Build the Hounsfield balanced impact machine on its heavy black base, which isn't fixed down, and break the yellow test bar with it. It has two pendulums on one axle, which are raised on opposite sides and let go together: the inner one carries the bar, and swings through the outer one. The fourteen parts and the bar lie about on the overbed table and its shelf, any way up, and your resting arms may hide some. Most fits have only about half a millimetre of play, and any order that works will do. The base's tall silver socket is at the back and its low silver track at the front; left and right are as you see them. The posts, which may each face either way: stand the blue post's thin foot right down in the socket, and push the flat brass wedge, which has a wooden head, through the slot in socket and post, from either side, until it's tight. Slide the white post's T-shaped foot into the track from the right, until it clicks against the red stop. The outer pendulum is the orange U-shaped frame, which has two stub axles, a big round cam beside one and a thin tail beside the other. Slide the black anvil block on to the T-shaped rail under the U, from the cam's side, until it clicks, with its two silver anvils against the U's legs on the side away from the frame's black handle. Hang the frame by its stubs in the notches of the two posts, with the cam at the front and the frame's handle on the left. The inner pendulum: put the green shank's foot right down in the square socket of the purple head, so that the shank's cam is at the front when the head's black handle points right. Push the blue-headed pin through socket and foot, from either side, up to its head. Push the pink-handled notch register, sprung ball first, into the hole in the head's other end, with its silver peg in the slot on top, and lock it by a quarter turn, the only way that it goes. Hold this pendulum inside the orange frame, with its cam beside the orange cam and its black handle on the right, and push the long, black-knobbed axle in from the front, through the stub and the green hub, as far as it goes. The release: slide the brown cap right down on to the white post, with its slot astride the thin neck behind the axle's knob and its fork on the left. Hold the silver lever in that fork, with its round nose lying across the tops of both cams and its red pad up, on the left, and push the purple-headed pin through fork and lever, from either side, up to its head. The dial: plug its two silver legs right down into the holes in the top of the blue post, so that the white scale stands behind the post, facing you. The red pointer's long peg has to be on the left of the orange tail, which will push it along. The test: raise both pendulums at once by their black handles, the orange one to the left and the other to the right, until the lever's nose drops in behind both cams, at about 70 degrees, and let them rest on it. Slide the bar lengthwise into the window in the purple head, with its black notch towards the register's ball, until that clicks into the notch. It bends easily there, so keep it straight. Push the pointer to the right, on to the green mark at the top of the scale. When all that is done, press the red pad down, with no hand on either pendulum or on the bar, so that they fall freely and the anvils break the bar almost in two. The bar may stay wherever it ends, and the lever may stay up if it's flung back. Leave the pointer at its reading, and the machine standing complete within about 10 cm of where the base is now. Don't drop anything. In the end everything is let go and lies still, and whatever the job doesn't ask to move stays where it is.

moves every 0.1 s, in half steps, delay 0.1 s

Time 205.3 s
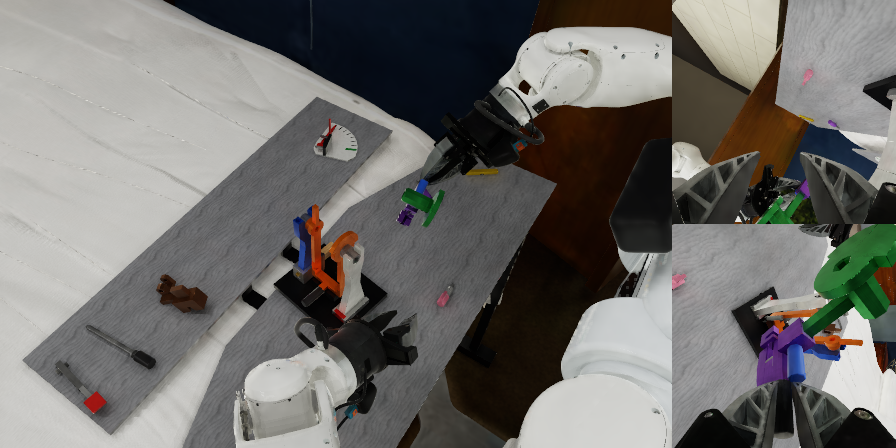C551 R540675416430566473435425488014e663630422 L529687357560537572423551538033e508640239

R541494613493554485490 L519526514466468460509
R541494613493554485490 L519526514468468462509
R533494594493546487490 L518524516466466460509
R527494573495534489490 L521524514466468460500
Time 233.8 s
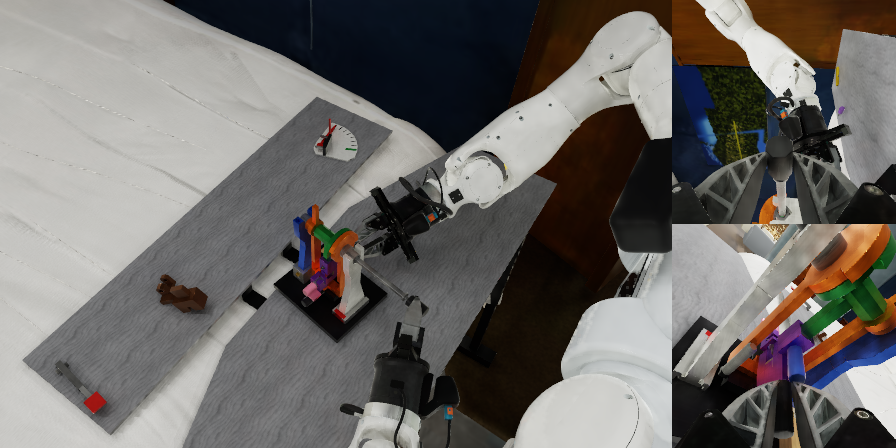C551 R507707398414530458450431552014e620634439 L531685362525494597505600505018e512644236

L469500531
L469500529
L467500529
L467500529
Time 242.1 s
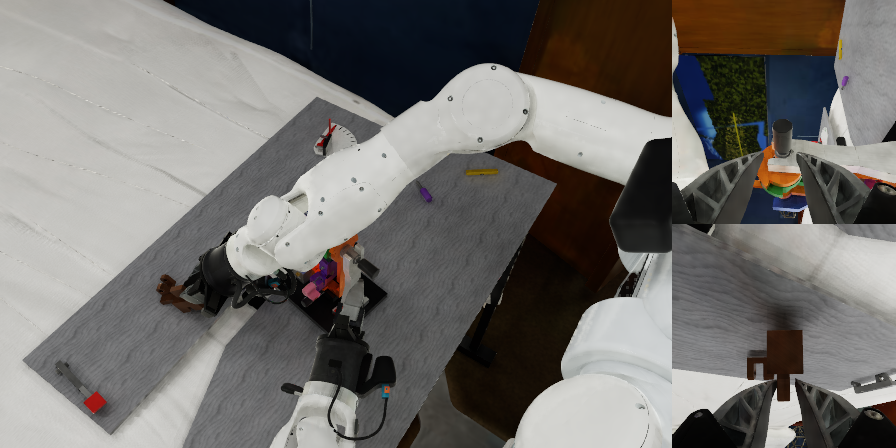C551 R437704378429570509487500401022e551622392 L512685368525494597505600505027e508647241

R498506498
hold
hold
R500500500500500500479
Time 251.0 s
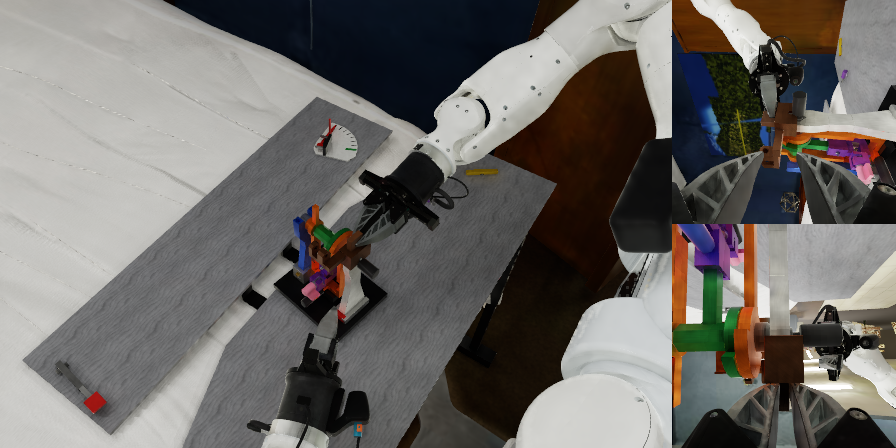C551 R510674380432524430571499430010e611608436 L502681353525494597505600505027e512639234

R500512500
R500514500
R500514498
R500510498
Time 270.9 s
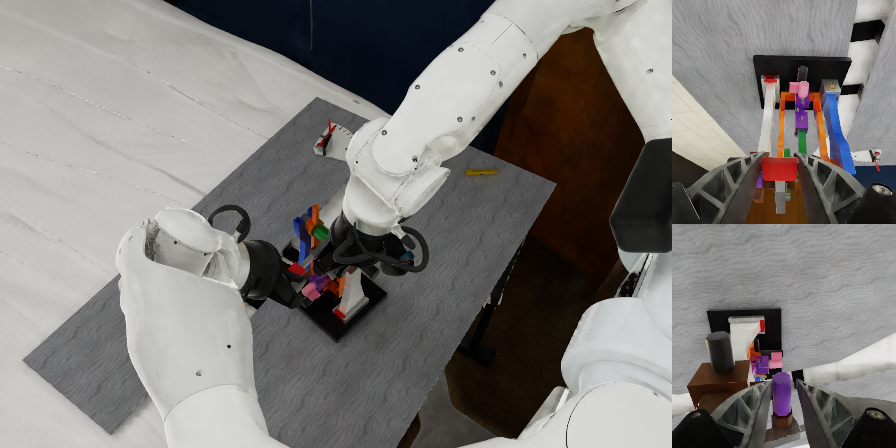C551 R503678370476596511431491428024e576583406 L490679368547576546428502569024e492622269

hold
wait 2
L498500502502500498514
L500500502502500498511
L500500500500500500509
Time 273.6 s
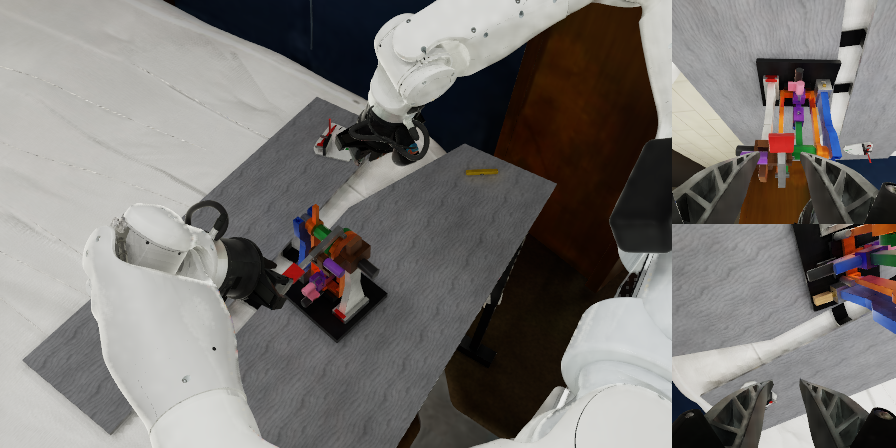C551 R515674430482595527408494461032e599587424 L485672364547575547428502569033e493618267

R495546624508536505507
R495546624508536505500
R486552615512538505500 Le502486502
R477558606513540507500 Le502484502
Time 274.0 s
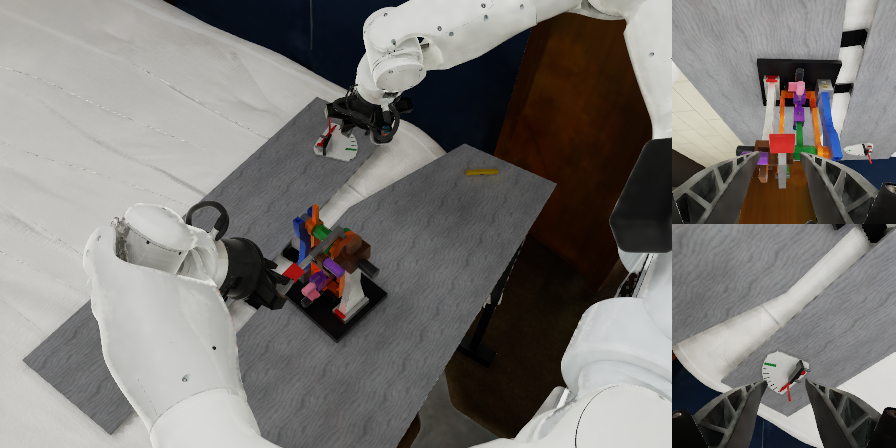C551 R513682452486592536402492482039e594593426 L485672364547575547428502569033e493618267

R456572580513542507500
R442582560513544507500
R439580528514534505500
R446570513512528503500
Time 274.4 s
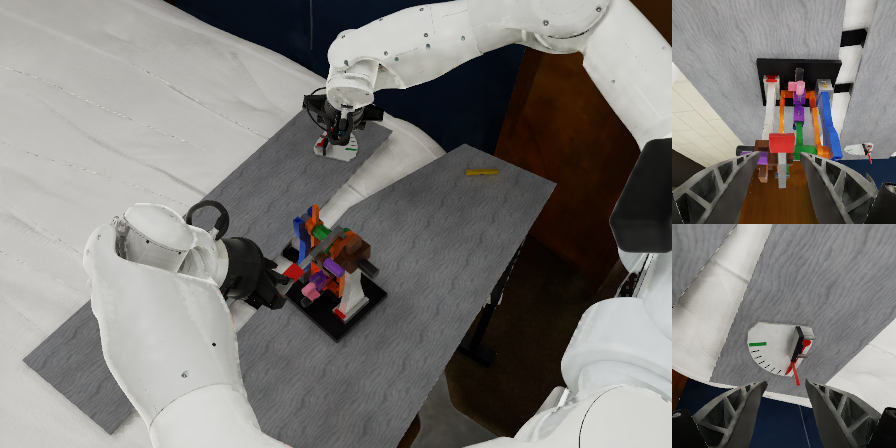C551 R503696469494586550402485515039e578606423 L485672364547575546428502569033e493616267

R468540501506514501500
R488516497
hold
hold
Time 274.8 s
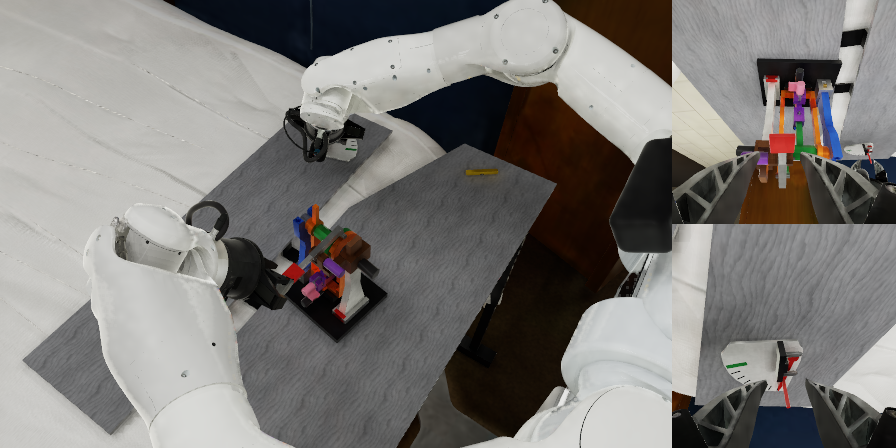C551 R499701469497585552403484520039e570614419 L485672364547575546428502569033e493616267

hold
R501520512500502500488
R500538522500502502488
R502552524500500500486
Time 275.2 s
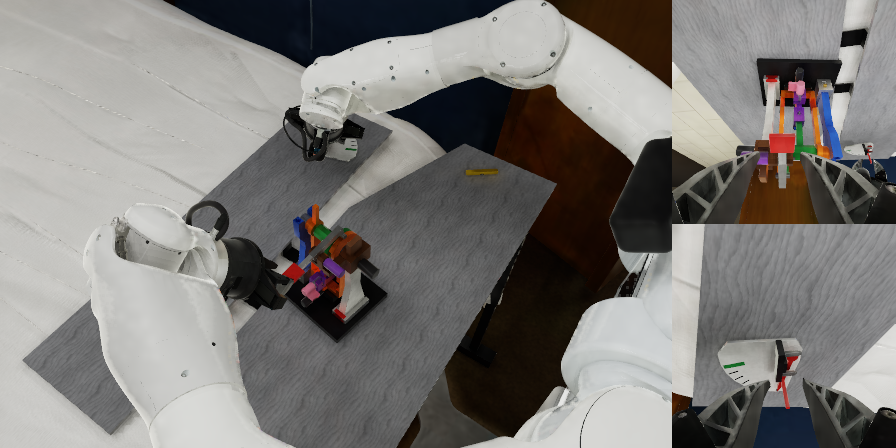C551 R498703471497585552404483521031e569616419 L485672364547575546428502569033e493616267

R502552524500500500492
R500540520
R501530514
R499514508
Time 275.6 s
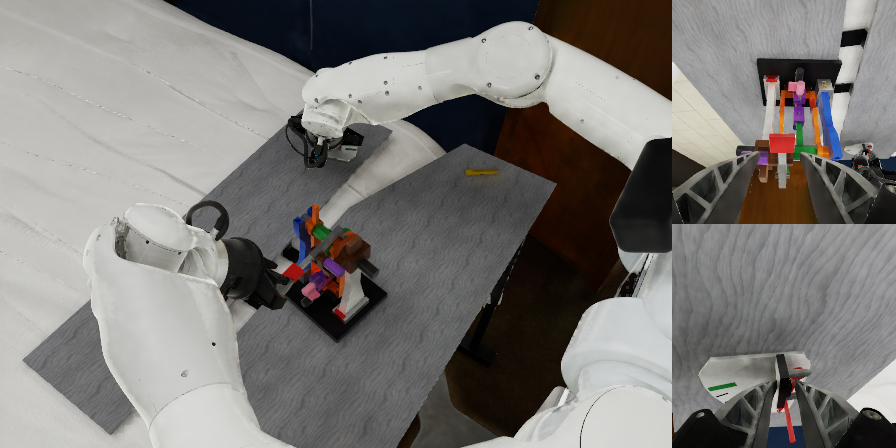C551 R498713476497585552404483521021e567624418 L485672364547575546428502569033e493616267

R500504502
R500500502
hold
R500498502502498500480
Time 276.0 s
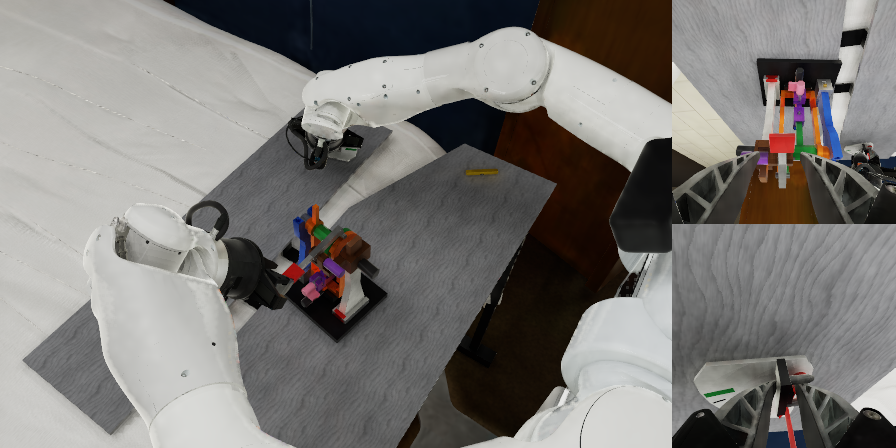C551 R498713476497585552404483521021e567625418 L485672364547575546428502569033e493616267

R500498502500498500480
R502498502500500500488
R502500502500502500488
R500500500500500500488
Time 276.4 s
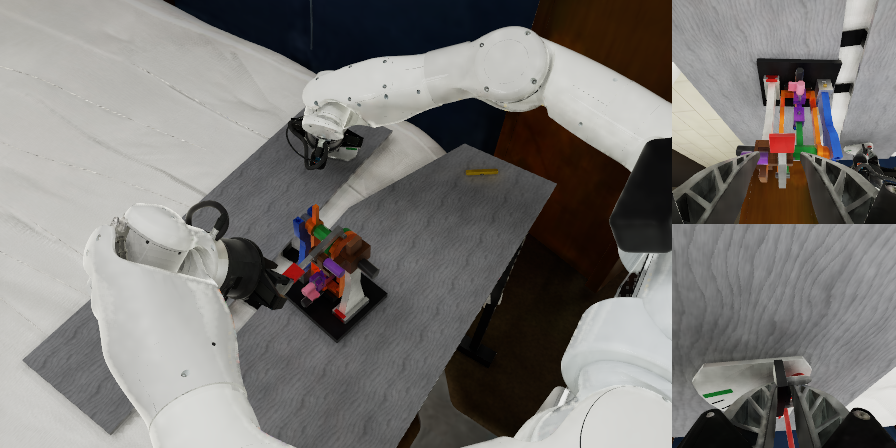C551 R498713476497585552404483521013e567625418 L485672364547575546428502569033e493616267

hold
hold
hold
hold
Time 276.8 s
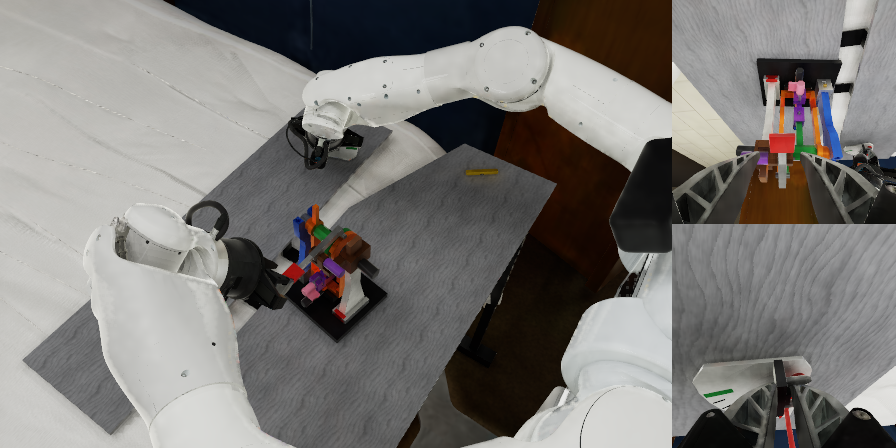C551 R498713476496585552404483521013e568624418 L485672364547575546428502569033e493617266

R500482498498500500490 L499488514516494498500
R500464496498502502490 L497476526534490498500
R496450483487510513490 L497470530545486497500
R493446471478516522490 L500468534551484497500
R492442461469522531490 L500468534553484497495
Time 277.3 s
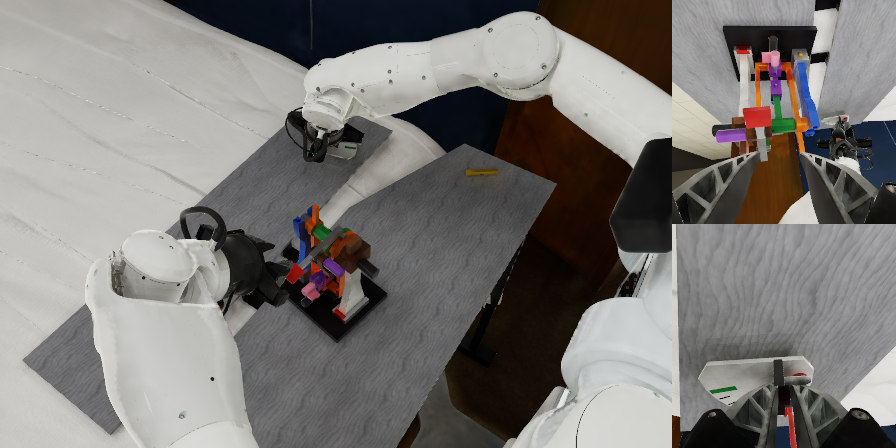C551 R498706471493589544406479527012e572619421 L484665371542556572422482560033e495621259

R491444453462526534490 L501468532551486497495
R491444453460526536490 L501468532551486495493
R491446451460526536490 L501468532551486495500
R491448451458528536490 L501472532549486495500
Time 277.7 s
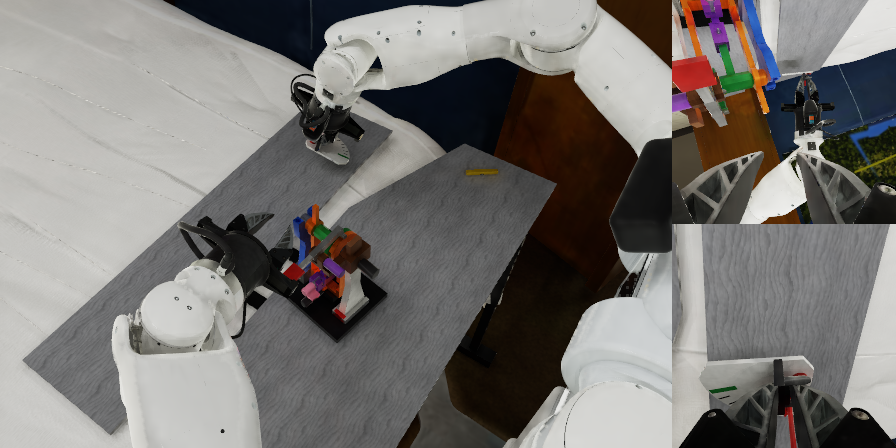C551 R495696460475595520420468551012e584614429 L484657379534523591416464540026e497627253

R491448449458528536490 L500470534551486497500
R493448451458526536490 L500472534551484497500
R493450449458526536490 L504474535549486495500
R495454449458526534490 L505480529539490496500
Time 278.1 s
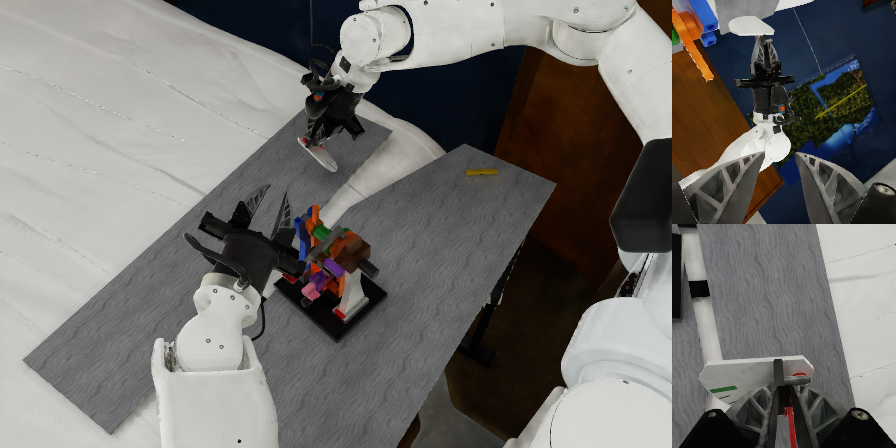C551 R492686448452588499441469574012e598615435 L483649387523485596412455514026e496633255

R497456447458526534490 L502486522530492497500e493544525
R497456449458526534490 L499492512516496500500e499534512
R497458447458526534490 L500502504
R497458447458526534490
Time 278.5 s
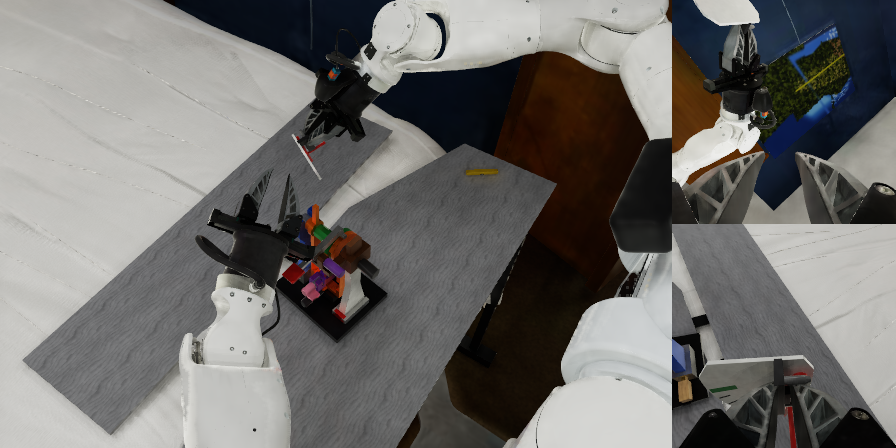C551 R490677437433573487460479589011e610621438 L484647389520472594411454505026e495638259

R498458445456524534490
R497460447457524532490
R497462447459524532490
R498462445459524532490
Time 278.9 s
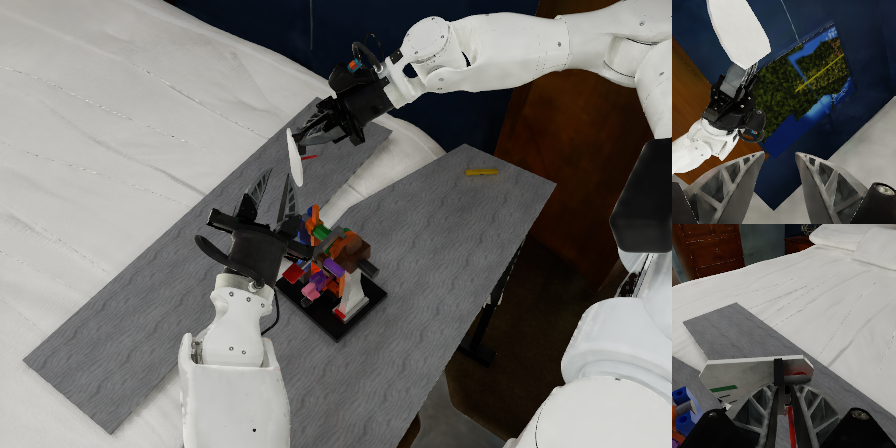C551 R487665425412544482482504598011e621628439 L484647389520472594411454505026e495639259

R498462443459524532490
R496462443459524532490
R496464441459524532490 Le504512496
R495472449465518527490 Le504514496
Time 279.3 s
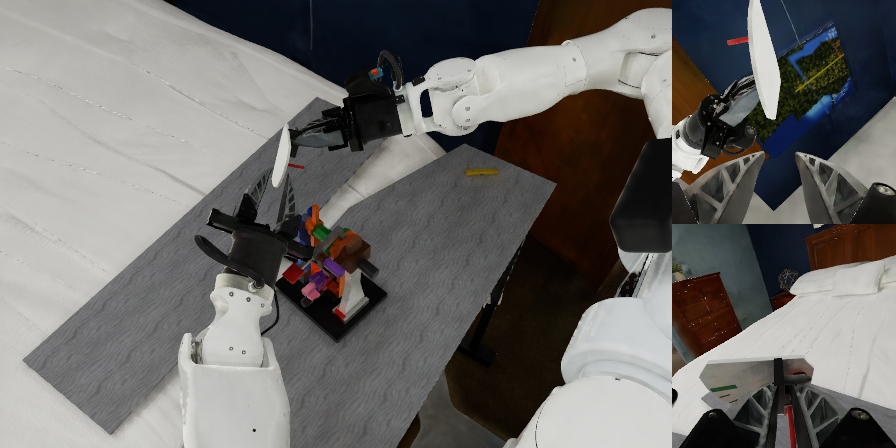C551 R486655415401515492497531595011e625633438 L484647390520473594412454505026e495639259

R495480451472512519490
R497490474485506511490
R500498484
hold
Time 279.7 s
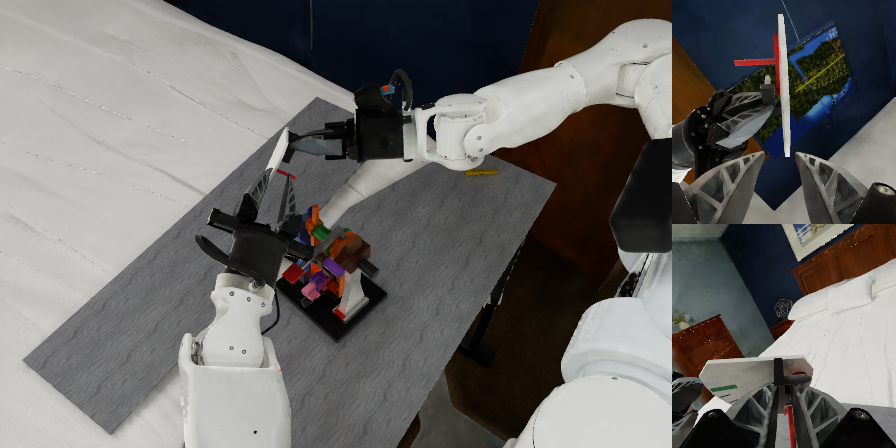C551 R485652409400506496499542591011e623636438 L484647390520473594411454505026e496640258

hold
hold
hold
hold
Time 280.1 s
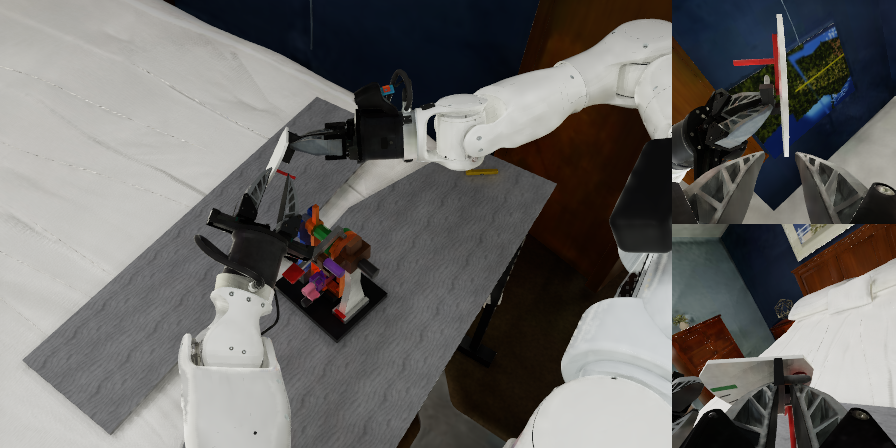C551 R485652408400506496499542591011e623636438 L484647390520472594411454505026e496641259

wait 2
L497498514500506496493
L495494528503514494493
L500488536502514496493
L502486538502508498500
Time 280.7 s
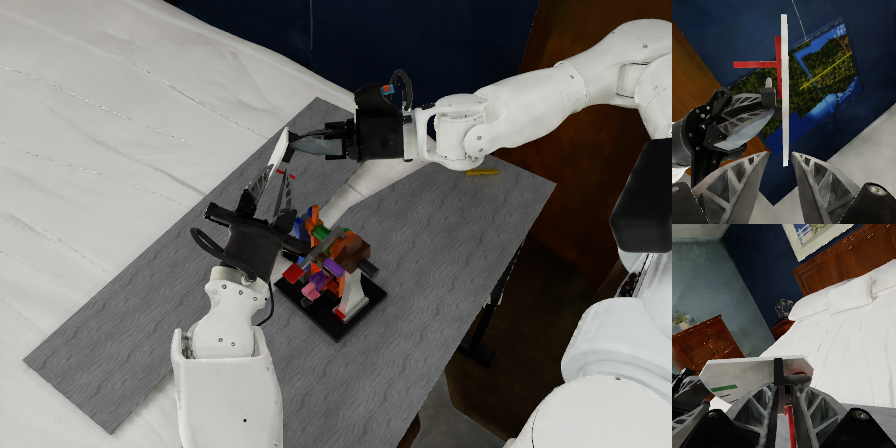C551 R485652408400505496498542591011e623636438 L483647394526472592411457511018e494641263

L505488531
L505490525
L503494512e501514508
L503494506e502512502
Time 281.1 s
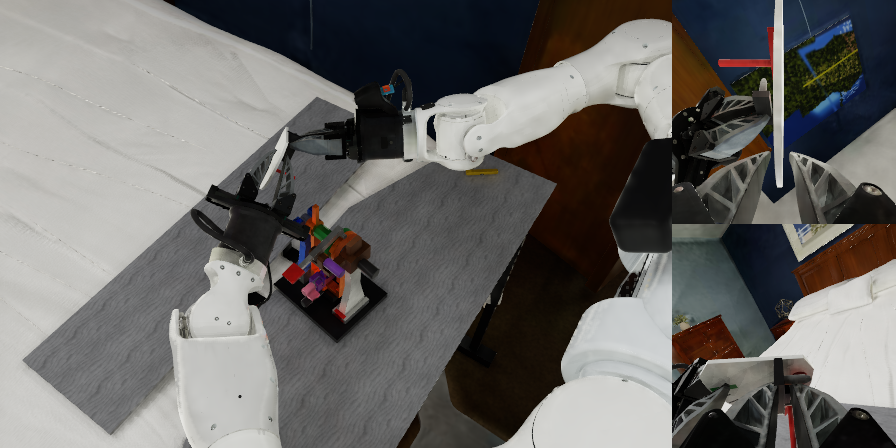C551 R485652408400505496498542591011e623636438 L484645398527471592411456512016e493642268

hold
hold
hold
hold
L502498502500502500483
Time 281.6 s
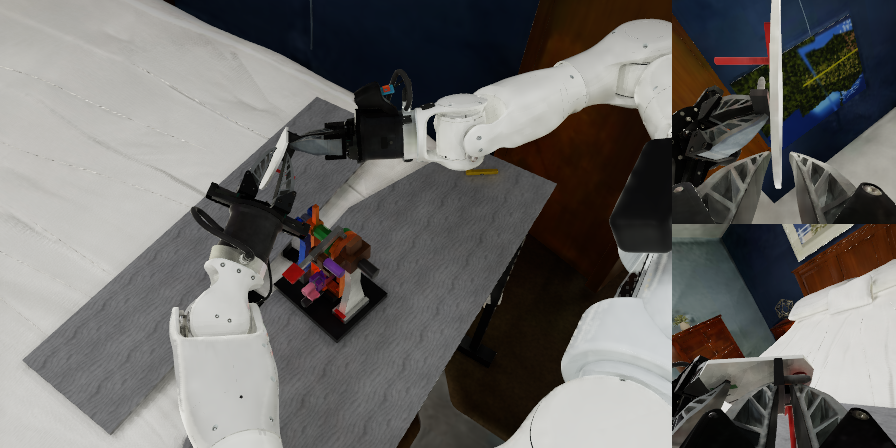C551 R485652408400505496498542591011e623636438 L484645398527471592411457512016e493643268

L500500500500502500483
L498498500500500500495
hold
hold
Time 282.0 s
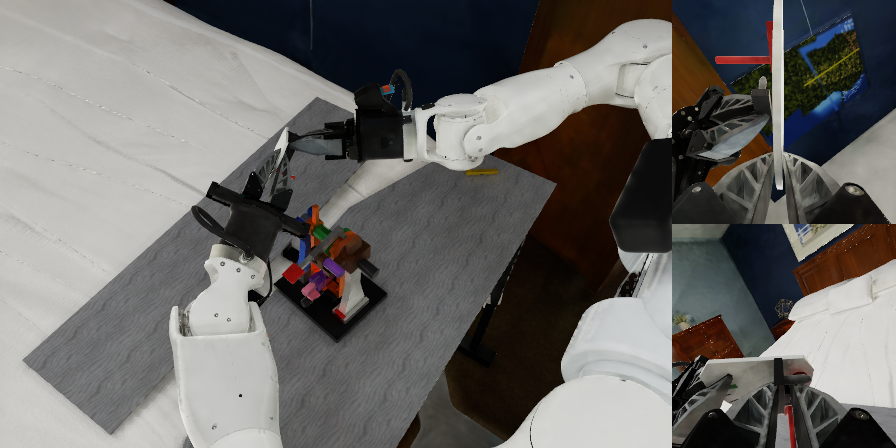C551 R485652408400505496498542591011e623636438 L484645399527471592411457513004e493643268

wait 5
R500502500500500500514
R500502502500500500507
R500502502500500500505
hold
hold
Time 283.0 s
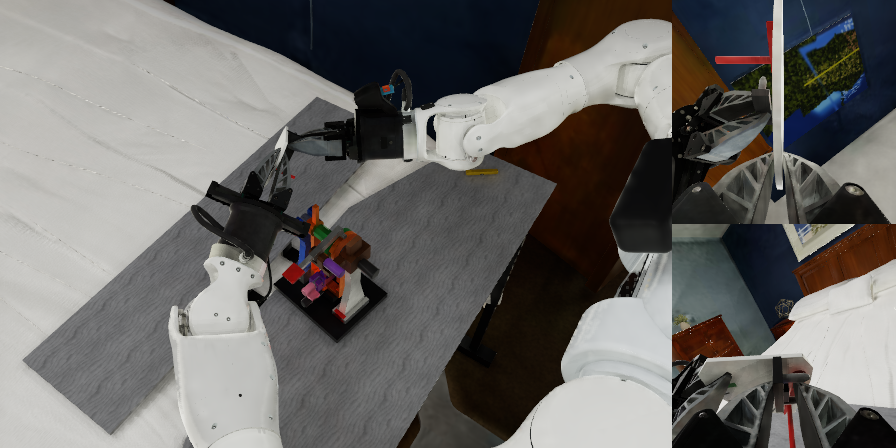C551 R485652408400505496498542591019e624636438 L484645399527471592411457513004e493643268

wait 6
R520498500
R542498500
R559494516
R563492531
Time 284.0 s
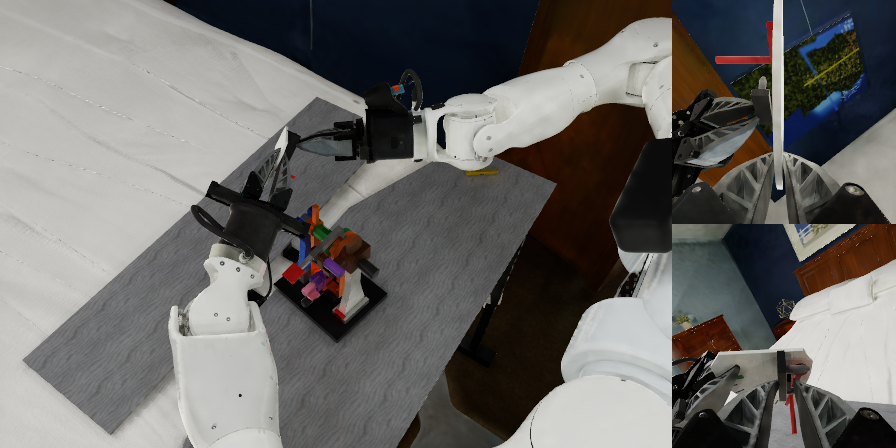C551 R492651408400505495497542591019e631634437 L484645399527471592411457513004e493643268

R565486553
R563482567
R551478570 L504508504482504502496
R542480563 L507514507463510504496
